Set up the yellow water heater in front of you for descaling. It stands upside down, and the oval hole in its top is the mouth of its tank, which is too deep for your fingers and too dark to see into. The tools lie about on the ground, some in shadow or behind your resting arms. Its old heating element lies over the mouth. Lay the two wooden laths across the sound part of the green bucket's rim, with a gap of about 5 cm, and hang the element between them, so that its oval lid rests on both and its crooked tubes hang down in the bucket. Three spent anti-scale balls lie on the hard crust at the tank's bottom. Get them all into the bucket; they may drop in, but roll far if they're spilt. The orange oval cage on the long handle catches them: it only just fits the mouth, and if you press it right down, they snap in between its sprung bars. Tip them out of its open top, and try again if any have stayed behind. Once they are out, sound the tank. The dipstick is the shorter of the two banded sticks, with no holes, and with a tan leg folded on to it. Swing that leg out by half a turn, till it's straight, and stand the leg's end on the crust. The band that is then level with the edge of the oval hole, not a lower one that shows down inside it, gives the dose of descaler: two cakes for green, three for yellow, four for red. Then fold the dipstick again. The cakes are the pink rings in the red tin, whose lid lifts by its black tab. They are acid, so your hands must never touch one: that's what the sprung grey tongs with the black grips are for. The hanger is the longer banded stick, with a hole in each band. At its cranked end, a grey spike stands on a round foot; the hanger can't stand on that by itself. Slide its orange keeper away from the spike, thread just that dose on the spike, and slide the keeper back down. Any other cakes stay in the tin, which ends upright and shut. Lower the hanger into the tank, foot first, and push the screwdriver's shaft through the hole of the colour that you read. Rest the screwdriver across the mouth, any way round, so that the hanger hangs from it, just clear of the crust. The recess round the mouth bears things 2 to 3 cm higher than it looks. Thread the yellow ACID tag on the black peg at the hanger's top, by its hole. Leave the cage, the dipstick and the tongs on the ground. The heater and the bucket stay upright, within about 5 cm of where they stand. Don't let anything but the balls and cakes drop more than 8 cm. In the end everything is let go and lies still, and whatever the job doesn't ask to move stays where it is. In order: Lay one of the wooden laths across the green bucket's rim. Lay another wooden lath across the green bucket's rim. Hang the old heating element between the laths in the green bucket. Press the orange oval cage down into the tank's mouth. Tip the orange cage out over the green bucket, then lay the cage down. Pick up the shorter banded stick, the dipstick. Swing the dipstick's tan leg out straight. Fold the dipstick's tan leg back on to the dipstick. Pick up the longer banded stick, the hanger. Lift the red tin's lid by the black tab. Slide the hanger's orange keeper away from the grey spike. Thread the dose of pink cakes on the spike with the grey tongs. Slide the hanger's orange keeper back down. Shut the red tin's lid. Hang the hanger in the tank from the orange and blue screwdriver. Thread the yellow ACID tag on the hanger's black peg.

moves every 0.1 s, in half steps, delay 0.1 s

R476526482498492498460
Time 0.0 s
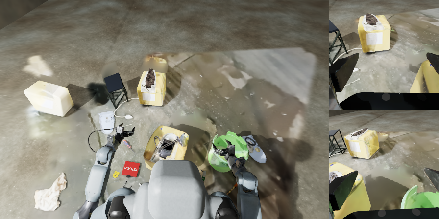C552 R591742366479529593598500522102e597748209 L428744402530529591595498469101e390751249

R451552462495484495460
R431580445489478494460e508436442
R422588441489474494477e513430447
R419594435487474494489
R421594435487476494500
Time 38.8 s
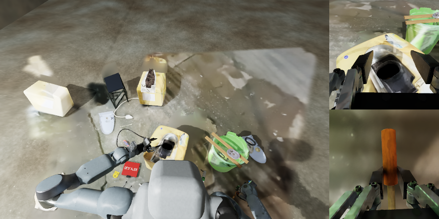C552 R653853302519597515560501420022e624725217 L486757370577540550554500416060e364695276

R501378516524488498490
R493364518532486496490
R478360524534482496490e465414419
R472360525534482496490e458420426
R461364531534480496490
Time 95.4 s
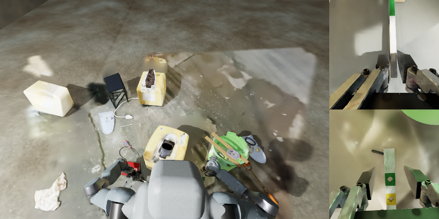C552 R589856340506599514592500460047e628741261 L448872326559576473459499409023e391750285

R503560495 L500498502502500500508
R504548499
R504544499e489512518
R502536500e493508519 L497466496500498500500
R502530500 L497430496500494500500
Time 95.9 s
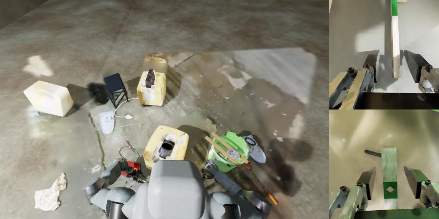C552 R589869340506599513592500460047e623746263 L449871326559576473460500409039e389749283

R500518500500500498460 L489420498505472493460
R500506498500500498460 L486426490508454488460
R498500500500500500464 L468450471505448491473
R500500500500500500475 L473458474504446489493
R500500500500500500475e506492513 L471470475505444491500
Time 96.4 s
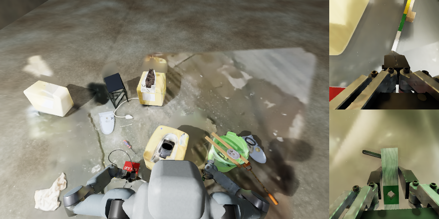C552 R589872340506599513592500460026e622747265 L443854326569572501495506400000e374732269

R498500500500500500475e507490515 L465480474503446493500
L466488471503446491500
L465494476505444491500
L463500474505446491500
L463502476504446489500
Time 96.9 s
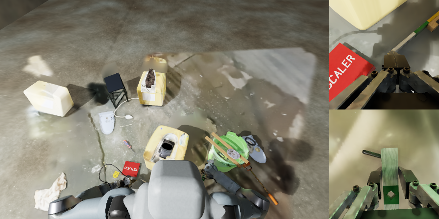C552 R589872340506599513592500460026e623746266 L433850324563565541547510412000e369720257

L462508480504444489500
L464512482504444489500e519524436
L463516486506444489500e529538426
Re506492511 L458518493506442489500
Re506490513 L460526501506442489500
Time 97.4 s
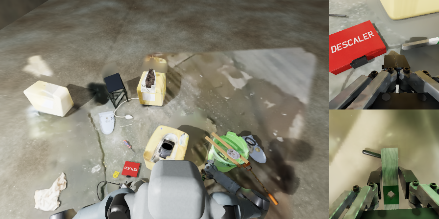C552 R589872340506599513591500460026e623746266 L423852322540556572585507448000e373725243

L463530507506442489500
L466538512506444491500e573570428
L467542518505446493500e587576430
L472544525504462497500
L479542530502480500500
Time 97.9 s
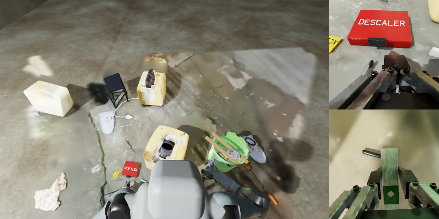C552 R589872340506599513592500460026e624745267 L416862325505551586600499494000e389741228

L484522525502492502500
L492506512e513510496
L496500503e507502493
hold
hold
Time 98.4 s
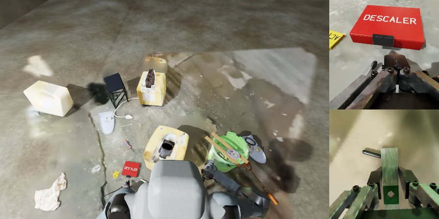C552 R589872340506599513592500460026e624745268 L414866329500549587600500500000e395747228

hold
hold
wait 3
R500474500 L496518513496500501500
R500448500 L492534524492500501500
R504420501507500505490 L493522542
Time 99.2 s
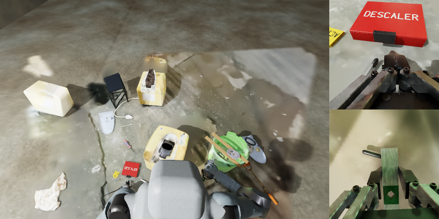C552 R590868340506599513591499459026e627740266 L412869330499552585600501500000e394747228

R504408499514502512490 L498508547e516520509
R509424494524504518490 L502470532500502498500e498492488
R506444491529502525490 L499438516500502498500
R515456479527498524490 L501418518502506500500
R519458480526496522490 L508418523500506500500
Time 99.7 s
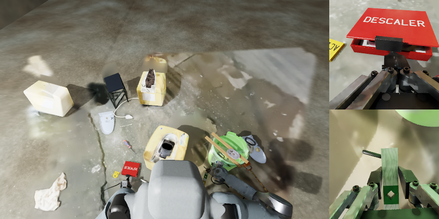C552 R591851340491594532589522459026e637723258 L412863336501554584600501499000e392745229

R516460485524494522490 L512420532496506499500
R518464485524490520490 L515422540493506497500
R518464487524486518490 L517426552492508499500
R519466482521482517490 L518432558490508500500
R515466483523480516490 L518438566488508500500e471472532
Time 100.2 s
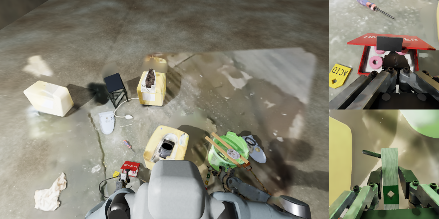C552 R593839339468580552584549477026e642705254 L413846344505560579600501493000e381732232

R516464485523478516490 L518444570488508500500e478484534
R509462482523472516490 L518452580488506500500
R507460484527468516490 L517458586488506500500
R497454484529460515490 L517468586490506500500
R485450482529456515490 L515476585492506501500
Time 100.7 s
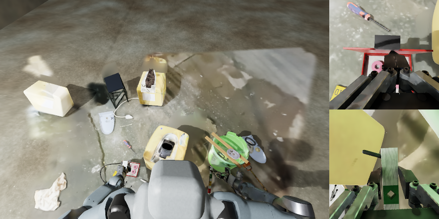C552 R592826335441558556575564513026e643701254 L417837361508572569599500487000e376730243

R470444489531454513490 L511488575492506501500
R458440493530454511490 L510492569492504499500
R437436491530452511490e493534493 L505496542
R423434489532452511490e493536493 L502494520
R405432488530456511490 L498474476
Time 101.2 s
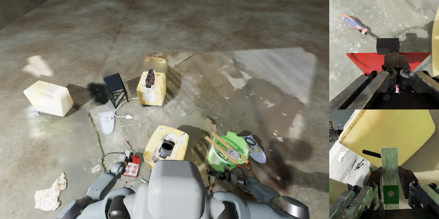C552 R580811329414536535550562560026e641708254 L419834375510576564599500484000e376734252

R389434483528456507490 L496444452
R378432487526460508490 L515438422504506499540
R376434487524464508490 L539446400510510498540
R374440486522470508490 L564478379507512495540
R372444488522476508490 L576498377507514495522
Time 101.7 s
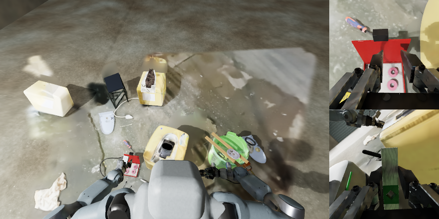C552 R551797324404526508520548586026e640715255 L422822359513573568598501480034e370718245

R370450487519480507490 L581510382509512494509
R370452487519482507490e479558498 L583520384509510494500
R368454487518486507490e471568497 L583524384507510495500
R367454493518492509490 L581524386507510495500
R367460495518494511490 L567520409507508495500e531518444
